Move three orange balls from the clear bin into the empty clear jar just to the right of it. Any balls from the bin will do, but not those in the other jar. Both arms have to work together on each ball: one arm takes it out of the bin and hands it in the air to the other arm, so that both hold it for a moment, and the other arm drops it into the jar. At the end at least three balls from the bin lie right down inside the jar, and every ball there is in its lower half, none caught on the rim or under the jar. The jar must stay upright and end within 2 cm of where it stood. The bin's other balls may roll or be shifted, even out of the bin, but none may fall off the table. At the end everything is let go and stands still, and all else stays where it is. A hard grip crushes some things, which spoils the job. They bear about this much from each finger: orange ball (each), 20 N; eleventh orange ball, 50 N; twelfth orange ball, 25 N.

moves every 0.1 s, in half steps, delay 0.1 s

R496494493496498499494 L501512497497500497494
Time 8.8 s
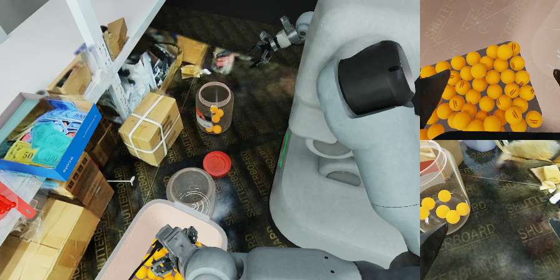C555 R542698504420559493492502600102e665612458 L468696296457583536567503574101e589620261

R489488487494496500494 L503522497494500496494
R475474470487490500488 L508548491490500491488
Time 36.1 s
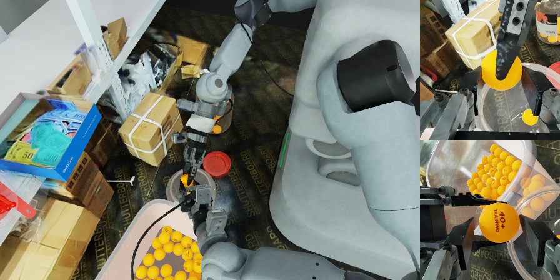C555 R480684337474561425462565566045e540619474 L481684342465534587592530526037e580611252

R500504500500500500488
R502504499499500498493
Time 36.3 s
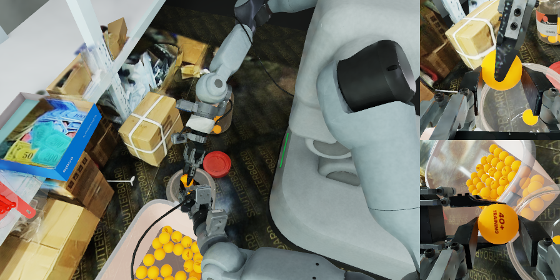C555 R480684338474561425462565566038e540619474 L481684342465534587592530526037e580611252

R504502499
R503502497
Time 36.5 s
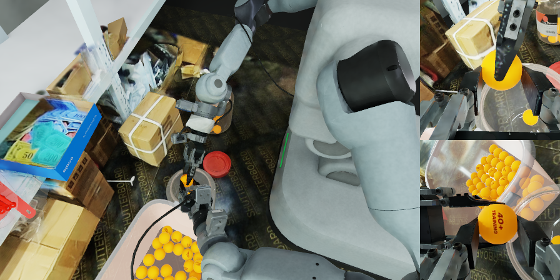C555 R480684338474561425462565566037e540619474 L481684342465534587592530526037e580611252

hold
R502502499500500500506
hold
L500500500502500499514
L500500500502500499510
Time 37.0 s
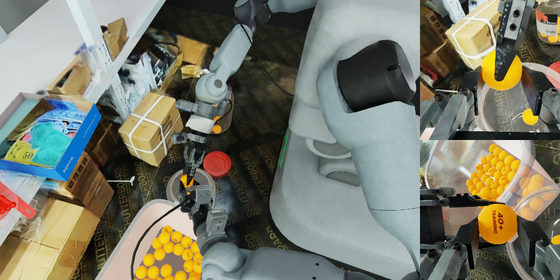C555 R480684338474561425462565566037e540619473 L481683342465534587592529526040e580611252

L499500498500500500506
hold
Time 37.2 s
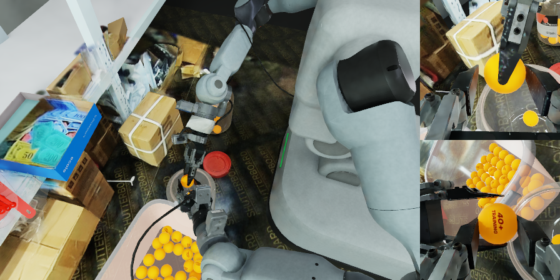C555 R480684337474561425463565566037e540619473 L480683342465534587592530526047e580611252

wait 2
L504496488
L511488475
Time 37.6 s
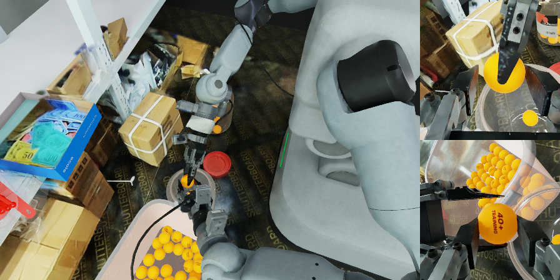C555 R481684337474561425462565566037e540619473 L481683342465534587592529526047e581610252

R499510503503496503500 L519474449
R500522506508494506500 L527464430
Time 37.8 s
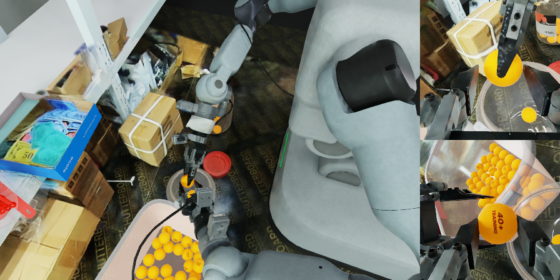C555 R481685337474561425461564566037e540619473 L483681337465533587592529526047e583606251

R503550516516488509500 L526468428e544470500
R505570520522482514500 L525472437e546484510
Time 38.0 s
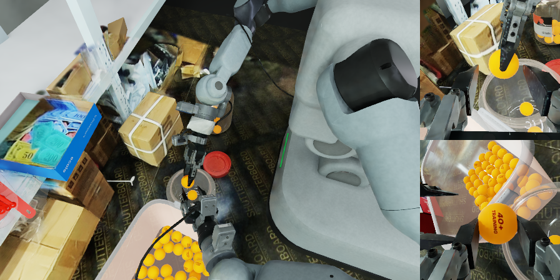C555 R481689338475564427456559567037e538618473 L486677330466534588592529525047e586603250

R503572522521482512500 L512478456
R502562518518486511500 L505488471
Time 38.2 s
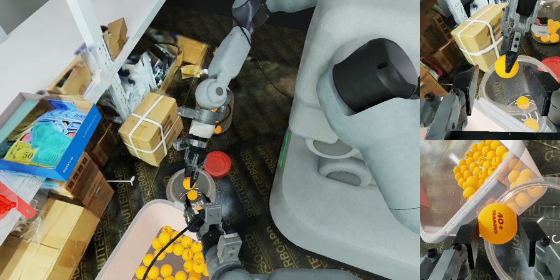C555 R482696340477568431448552568037e537618471 L488675325465534587592529526047e589602251

R499544515513492508516 L504494488
R501528508508494504516 L503498495e519524519
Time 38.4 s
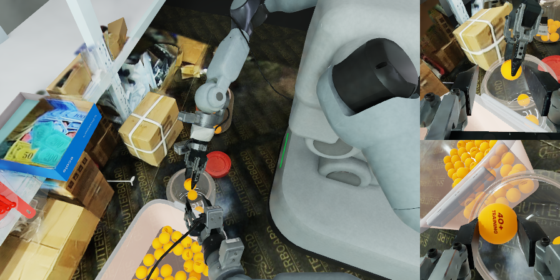C555 R482701342477571433444546569041e536617470 L488674323465534587592529526047e591602251

R497512505504496501512 Le519526519
R497506505 L494496500
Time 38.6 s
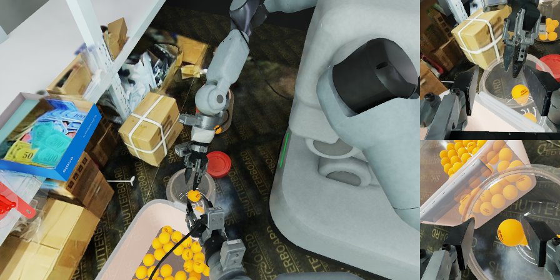C555 R482702342478572434443545568052e535617470 L489674323465534587592529526047e592603253

L496498499
hold
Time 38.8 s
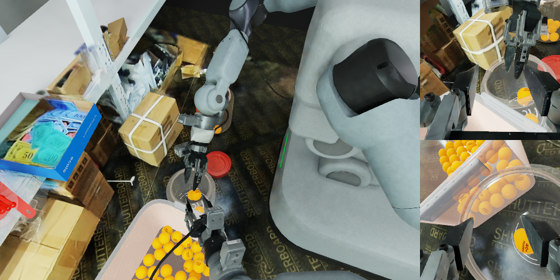C555 R482702342478572434442545568052e535617469 L488674323465534587592530526047e592604253

hold
R500492506
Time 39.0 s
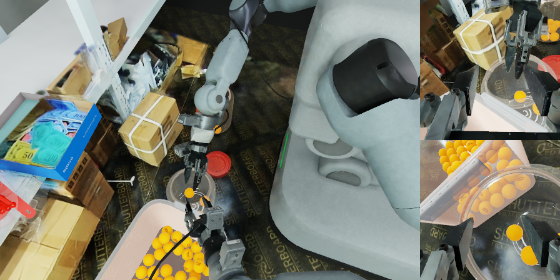C555 R482702342478572434443545568053e535617470 L488674323465534587592530526047e592604253

R504484511
R506460523
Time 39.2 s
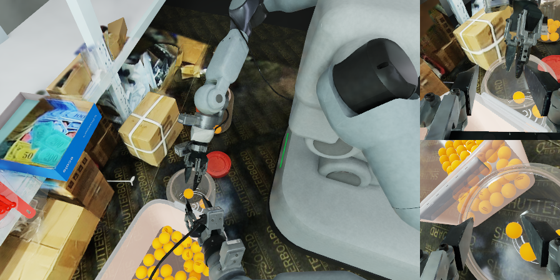C555 R482701343478572434443545569053e535616471 L488674323465534587592530526047e592604253

R508440531499502503500
R507428533
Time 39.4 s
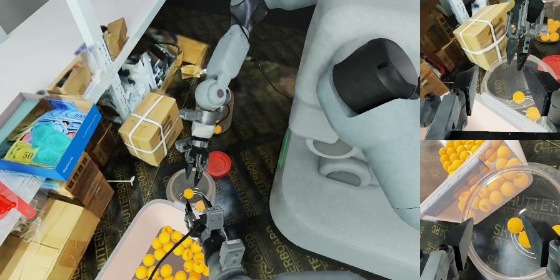C555 R483696347477572435443544569053e536613475 L488674323465534587592529526047e592604253

R515426533
R512436528e505452539
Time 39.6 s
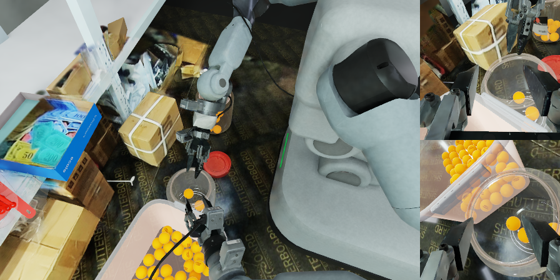C555 R484689351477572435443545569053e538609480 L488674323465534587592529526047e592604253

R508448523e500454530
R507466515
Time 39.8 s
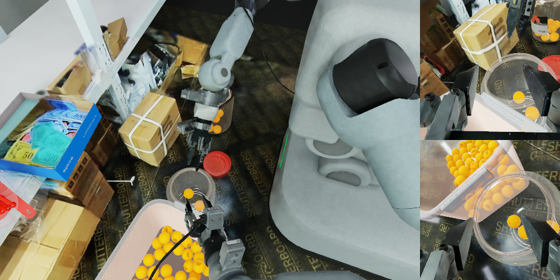C555 R485684353477572434443545569053e538605483 L488674323465534587592529526047e592604253

R505480509
R505490503
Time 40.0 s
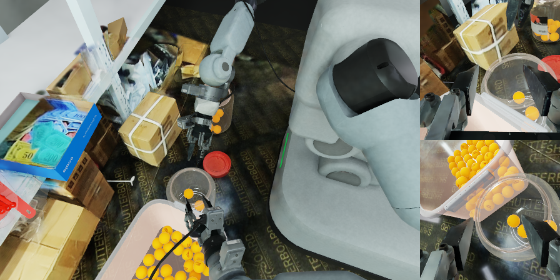C555 R486682354477572434443545569053e538604484 L488674323465534587592529526047e592604253

R501494502e494486502
Re494488500
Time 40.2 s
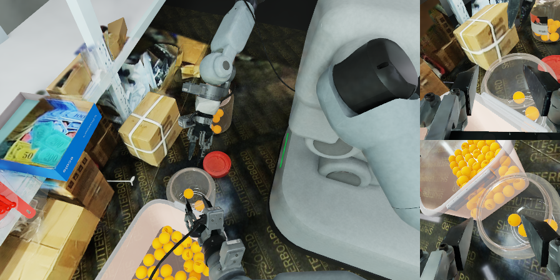C555 R486681355477572434443545569053e538603484 L488674323465534587592529526047e592604253

hold
hold
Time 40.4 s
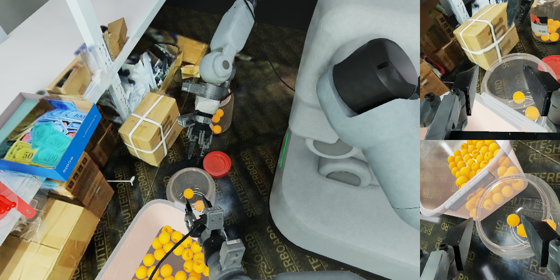C555 R485681355476572435443544569053e538602485 L488674323465534587592529526047e592604253

hold
hold
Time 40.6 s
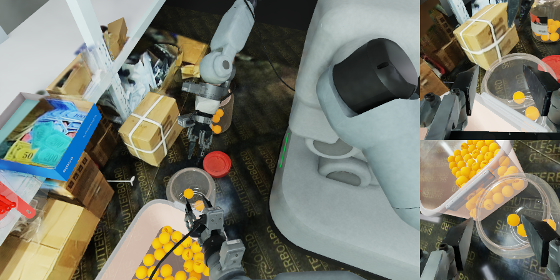C555 R485681355477572434443544569053e538602485 L488674323465534587592529526047e592604253

hold
hold
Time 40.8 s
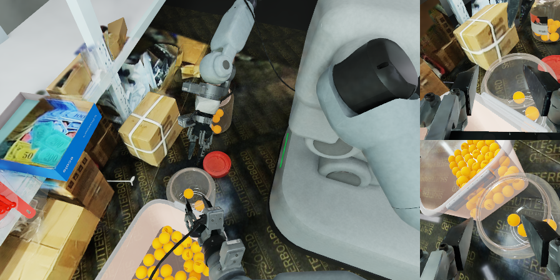C555 R486681355477572434443544569053e538602485 L488674323465534587592529526047e592604253

hold
hold
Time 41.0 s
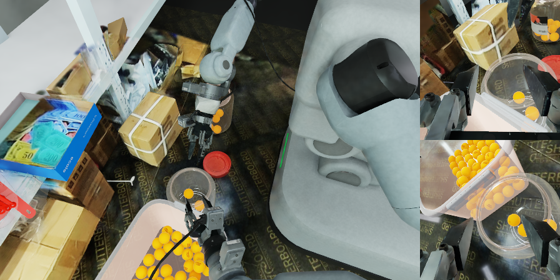C555 R486681355477572434443544569053e538602485 L488674323465534587592529526047e592604253

hold
hold
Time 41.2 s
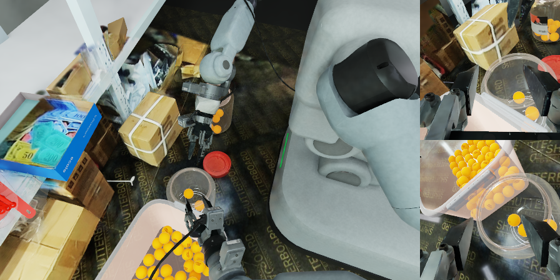C555 R486681355477572434443544569053e538602485 L488674323465534587592529526047e592604253

hold
hold
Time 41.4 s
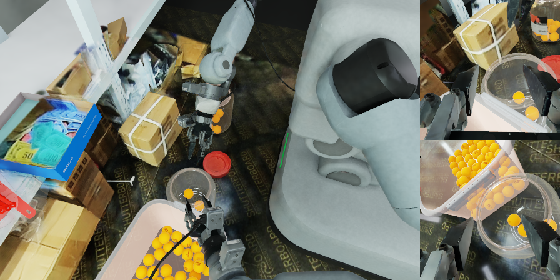C555 R486681355477572434443545569053e538602485 L488674323465534587592529526047e592604253

hold
hold
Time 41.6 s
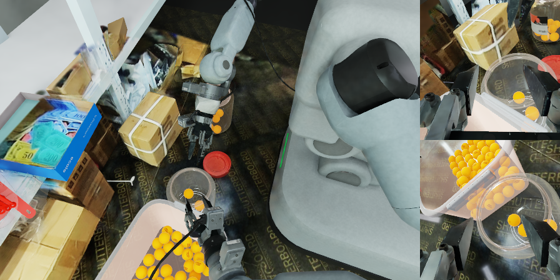C555 R486681355477572434443545569053e538602485 L488674323465534587592529526047e592604253

done
